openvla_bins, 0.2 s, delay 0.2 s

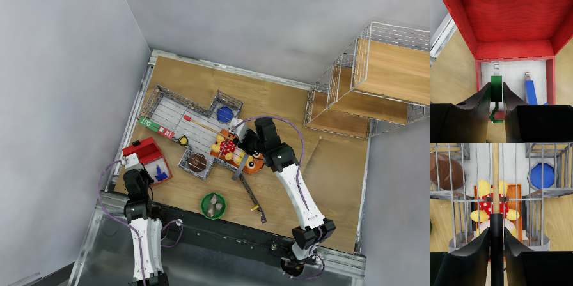R 95 -1 940, -63 -18 76, 46 -87 18, 18. L -313 125 1041, -28 -53 80, 93 -37 8, 15. Camera 1117, 0 -19 -98

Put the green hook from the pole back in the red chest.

127 128 133 133 120 129 0 127 131 135 130 127 124 0
